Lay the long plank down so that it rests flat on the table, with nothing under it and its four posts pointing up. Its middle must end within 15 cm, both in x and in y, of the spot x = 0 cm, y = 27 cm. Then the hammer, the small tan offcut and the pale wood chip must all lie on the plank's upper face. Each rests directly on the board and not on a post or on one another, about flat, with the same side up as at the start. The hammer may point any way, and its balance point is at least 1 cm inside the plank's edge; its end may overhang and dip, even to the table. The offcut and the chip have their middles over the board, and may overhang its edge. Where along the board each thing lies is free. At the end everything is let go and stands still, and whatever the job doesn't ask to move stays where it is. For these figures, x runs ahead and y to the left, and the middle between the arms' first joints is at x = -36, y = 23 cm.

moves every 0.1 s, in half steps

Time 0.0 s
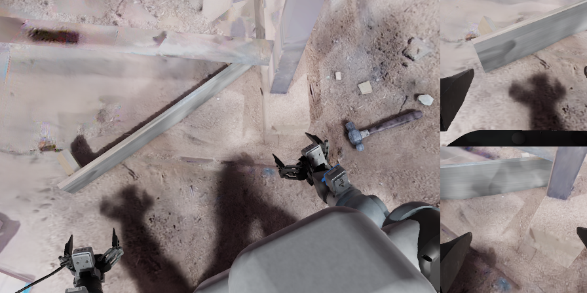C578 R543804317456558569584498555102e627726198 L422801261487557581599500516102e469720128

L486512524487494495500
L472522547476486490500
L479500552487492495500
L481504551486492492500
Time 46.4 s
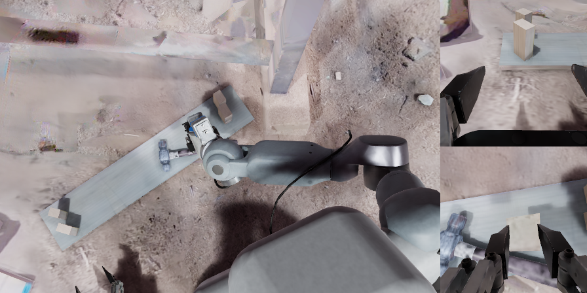C578 R480840334473585545587501550030e588752291 L413830232445538574580500559083e480727131

R470532520
R465540516503498499490
R463540511
R477532514
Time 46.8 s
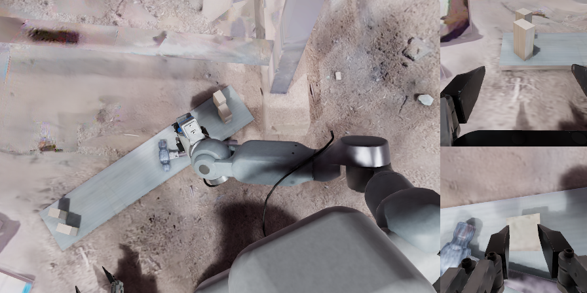C578 R473847335473585545586501551030e579753291 L413830232445538574580500559083e480727131

R487528512
R493526508e478494511
R500526506e485494511
R499518508
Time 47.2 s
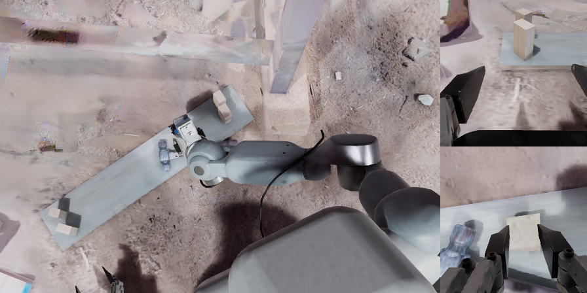C578 R471852336473585545586500551030e574752291 L413830232445538574580500559083e480727131

R498514506
R496512505
R497514507
R497514507
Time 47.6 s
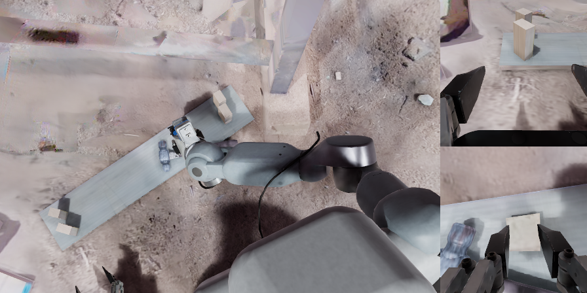C578 R470855335473585545586500551030e572753291 L413830232445538574580500559083e480727131

R500510506
R500504506503500499523
R500500506502500501523e497494512
R500498506500500500520e499494513
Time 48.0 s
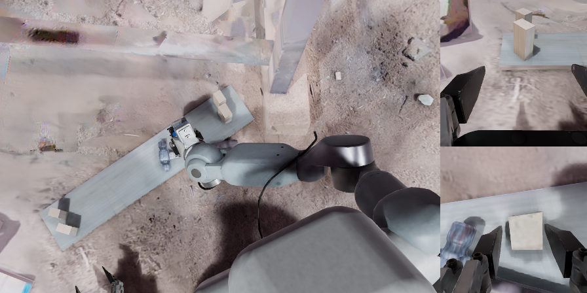C578 R469856335473585545586500551047e571752291 L413830232445538574580500559083e480727131

R503496510501500498507
R503498508
R502498505
R500498504
hold
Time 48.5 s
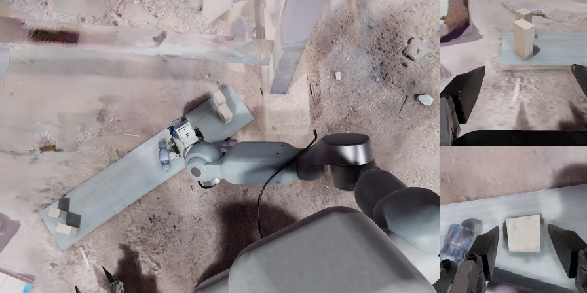C578 R470856336474585545586500551051e571752292 L413830232445538574580500559083e480727131

hold
hold
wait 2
R517464496
R534428490500502500500
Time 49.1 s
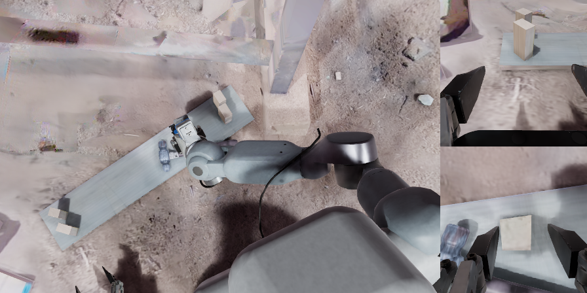C578 R473852337475585546587498550051e575751292 L413830232445538574580500559083e480727131

R545432484501504503500
R548456472
R560472468497504503500
R538482481
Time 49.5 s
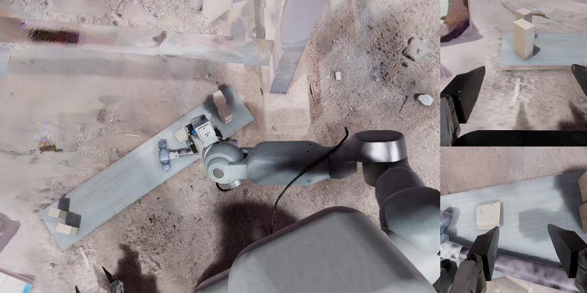C578 R484843334476585547588499547051e589750293 L413830232445538574580500559083e480727131

R532480481
R548474478499504502500
R567474478
R534482479
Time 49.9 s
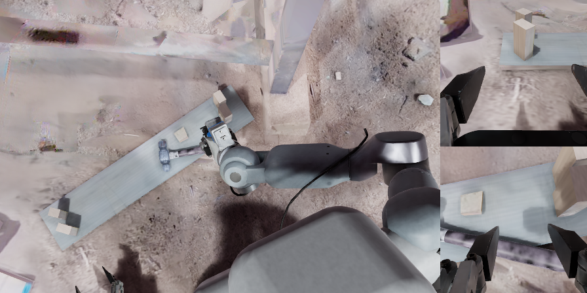C578 R494839331477585547589499545051e599748292 L413830232445538574580500559083e480727131

R535480482499504502500
R551476482
R566474477499504502500
R537482483
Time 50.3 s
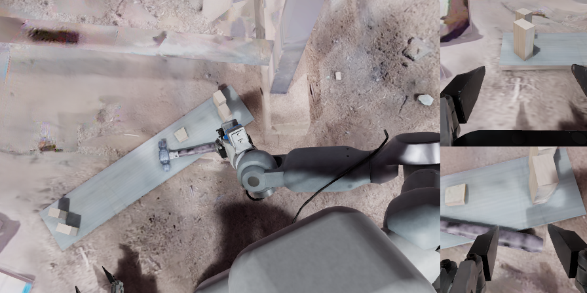C578 R505835329478585548591499542051e609745291 L413830232445538574580500559083e480727131

R534482479497504501500
R551476480
R567474478500504500500
R537482483
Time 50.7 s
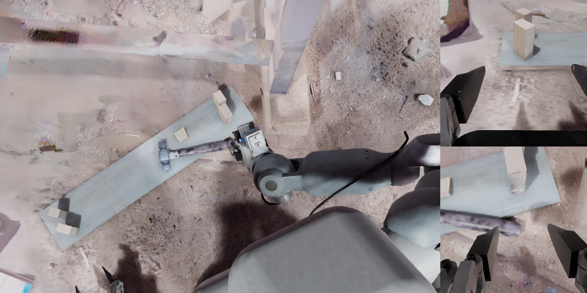C578 R515831326480585549592499540051e618741289 L413830232445538574580500559083e480727131

R534480481499504502500
R551474482
R567474478498504499500
R537482483
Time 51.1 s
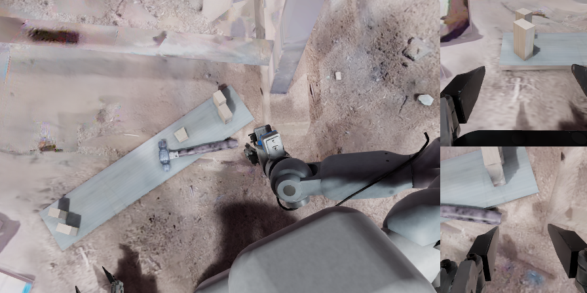C578 R525827323481585549593499537051e627735288 L413830232445538574580500559083e480727131

R535480484499504502500
R552476482
R569474479500504500500
R536482485
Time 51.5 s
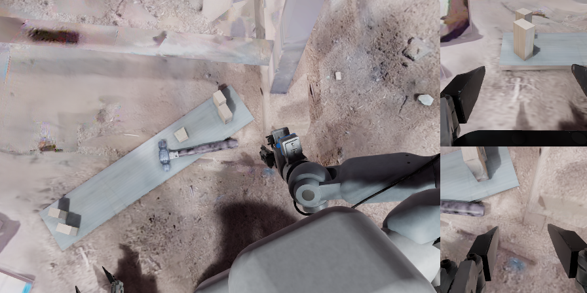C578 R536823321483585550594499534051e635728287 L413830232445538574580500559083e480727131

R536482486499504502500
R553478491
R570476492498506499500
R541484491
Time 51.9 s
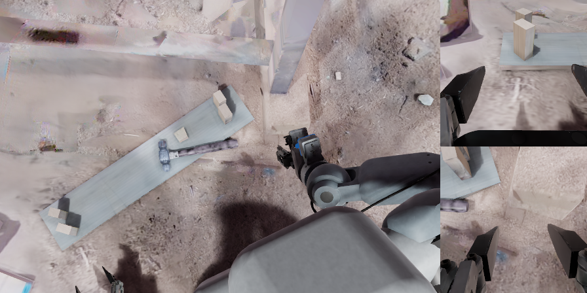C578 R547819320485585551595499531051e642719286 L413830232445538574580500559083e480727131

R537486500
R553486507499504502500
R575484513500508500500
R540490501
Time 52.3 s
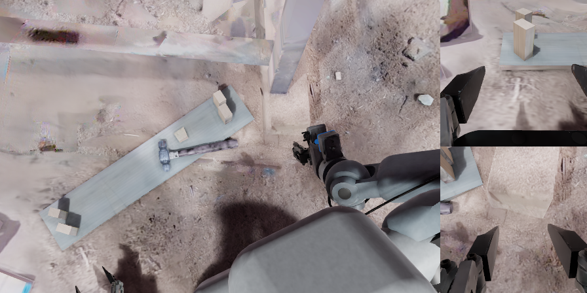C578 R557816322486585551596500528051e648708286 L413830232445538574580500559083e480727131

R539494511
R547494521499504502500
R570492535501506498500
R542498519
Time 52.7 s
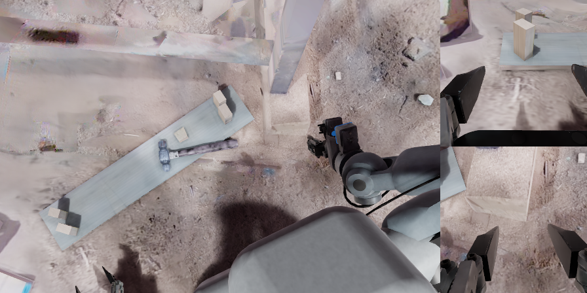C578 R567815326487585551597500525051e651698286 L413830232445538574580500559083e480727131

R539500527501504498500
R547504534500506500500
R564502550501506498500
R539502531
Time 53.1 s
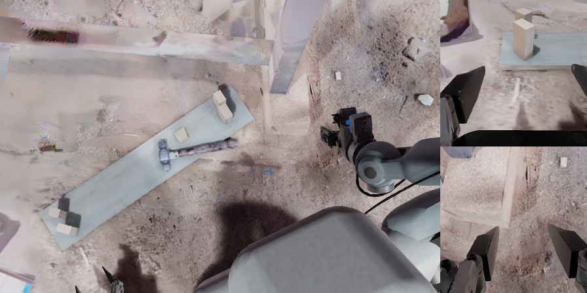C578 R576815333489585551597500522051e653692286 L413830232445538574580500559083e480727131

R532506537500504500500
R537516543499506502500
R553516560503506499500
R534510538
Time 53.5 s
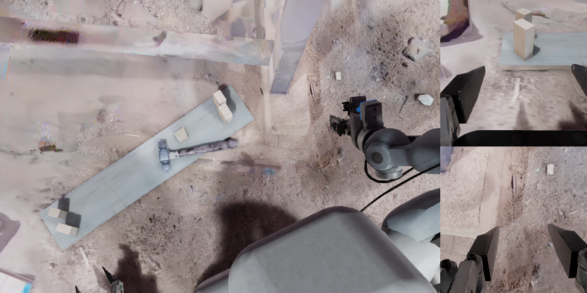C578 R583818341490585552598500519051e653690286 L413830232445538574580500559083e480727131

R527516539501504498500
R526528547500506500500
R535532562501508498500
R525520538
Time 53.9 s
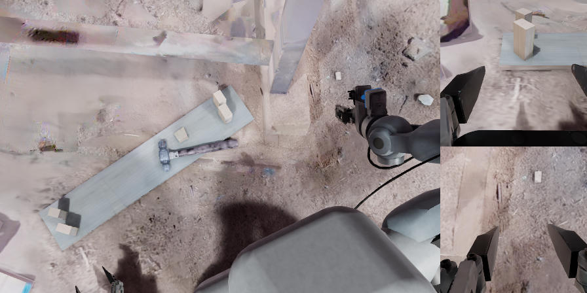C578 R588823350492585552599499516051e652693287 L413830232445538574580500559083e480727131

R516524539502504501500
R512540546499504502500
R520546558500506500500
R516526541
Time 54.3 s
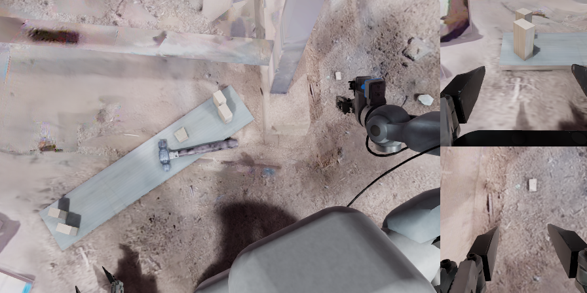C578 R591830359493585552599500513051e650700288 L413830232445538574580500559083e480727131

R513528538501504498500
R510540545500506500500
R510544554500506500500
R513528538
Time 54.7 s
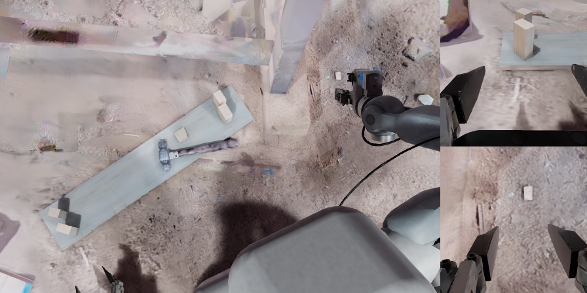C578 R592837367495585552599500510051e647707289 L413830232445538574580500559083e480727131

R511522532503504499500
R508524529
R505524526
R507518525500502500500
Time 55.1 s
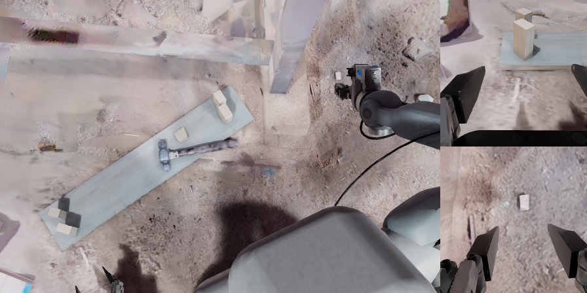C578 R593842372496585553600500509051e644712290 L413830232445538574580500559083e480727131

R505514519
R505512515
R504510512500502500500
R502510512
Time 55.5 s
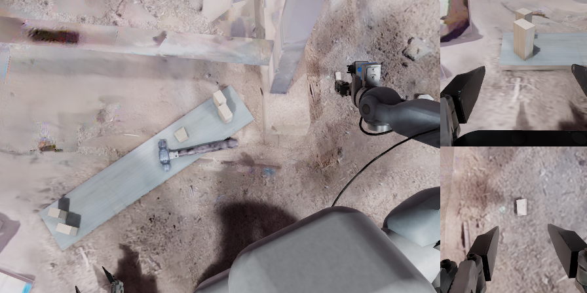C578 R594844375496585553600500508051e642714290 L413830232445538574580500559083e480727131

R499510513
R502510512
R501506507
hold
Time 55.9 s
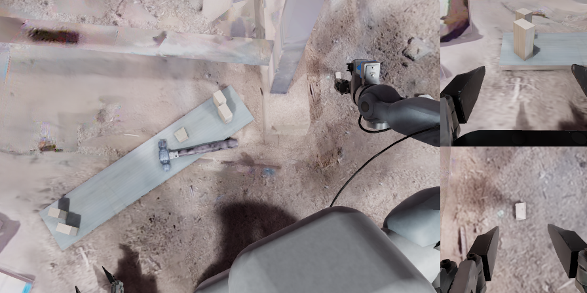C578 R595845376497585553600500507051e641716291 L413830232445538574580500559083e480727131

hold
hold
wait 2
R498526514500502500487
R499552530500504500487
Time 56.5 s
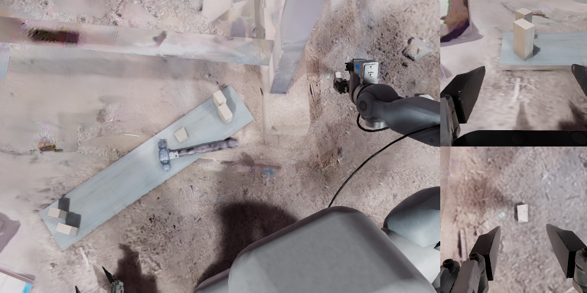C578 R593849378496585553600500507045e639718291 L413830232445538574580500559083e480727131

R503552529500504500490
R511546531501504498494
R512550535
R505538524
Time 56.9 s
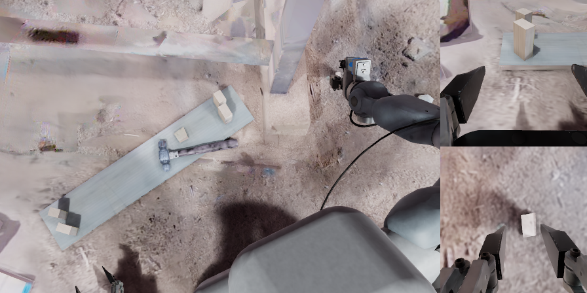C578 R593859384496585553600501506036e631727293 L413830232445538574580500559083e480727131

R512520513
R511510509
R501510507
R501506503498500499464
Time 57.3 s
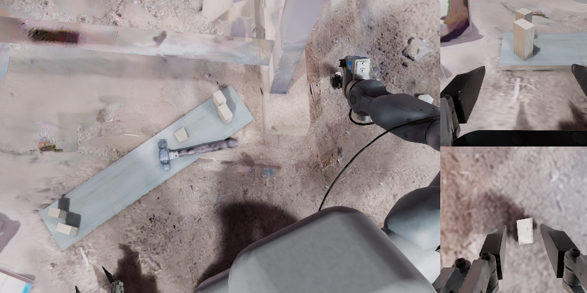C578 R594861386497585553600500505031e628729294 L413830232445538574580500559083e480727131

R502502501500500500464
R502500501500500500475
R503502499500500500488
R503502499500500500488
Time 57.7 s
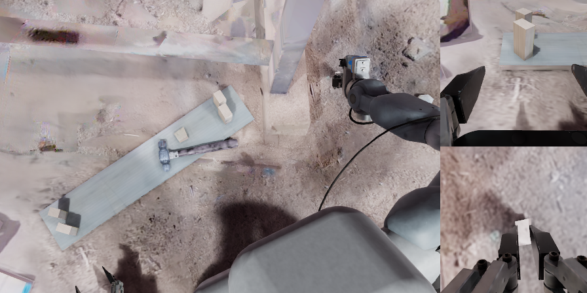C578 R594861386497585553600500505013e628729294 L413830232445538574580500559083e480727131

R503500499500500500488
R501488498
R501478498
R498452499
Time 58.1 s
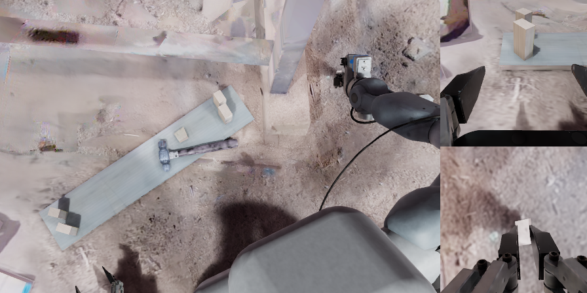C578 R595858386498585553600499505013e630727294 L413830232445538574580500559083e480727131

R496434498
R493452501
R488484497
R492502493
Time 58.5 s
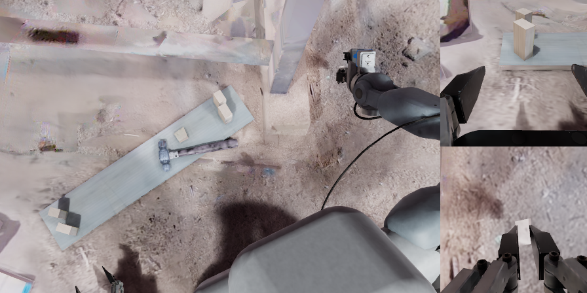C578 R594850387497585553600500505013e635722294 L413830232445538574580500559083e480727131

R497502497
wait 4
R485468468500498500490
R469434438
R454416423499494502490
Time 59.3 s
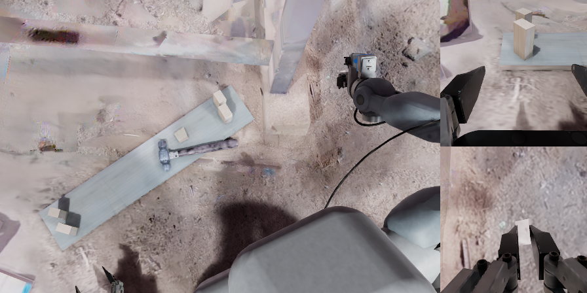C578 R592843379498585553600499505013e640716292 L413830232445538574580500559083e480727131

R442416420499492502490
R446416420499492502490
R446416420500492504490
R450418421501492503490
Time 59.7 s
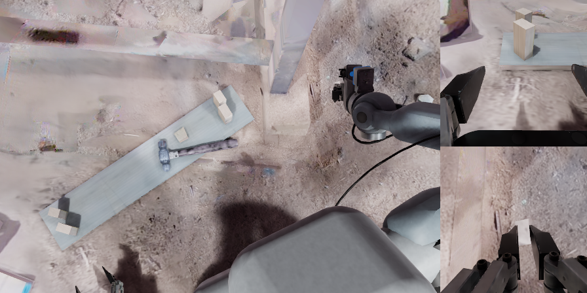C578 R584826364496585553600499509013e647704289 L413830232445538574580500559083e480727131

R447420418499494502490
R437428416499494502490
R431434416499492502490
R431456426499492502490
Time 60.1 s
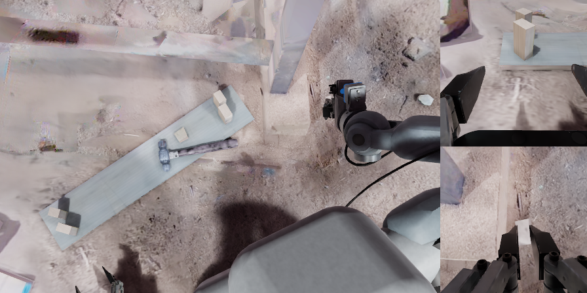C578 R573812348494585553599499513013e650698288 L413830232445538574580500559083e480727131

R437470442
R441480448
R459486468499496502490
R453496472
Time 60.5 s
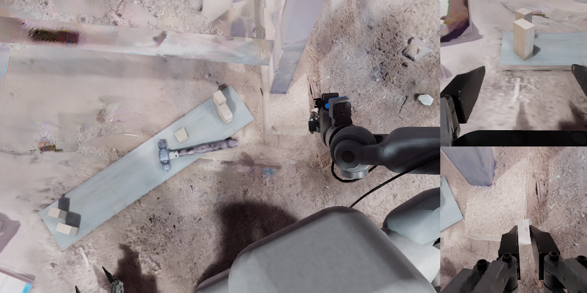C578 R563809339493585552599499515013e648703289 L413830232445538574580500559083e480727131

R446500474
R429504462499496502490
R453502477
R452508485501496503490
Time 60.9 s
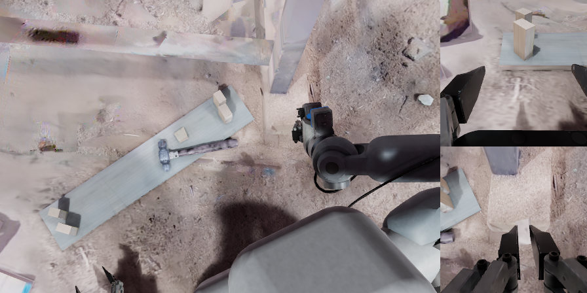C578 R552810333492585552599500517013e643713289 L413830232445538574580500559083e480727131

R443514487
R431520483500496500490
R455514493
R457518500
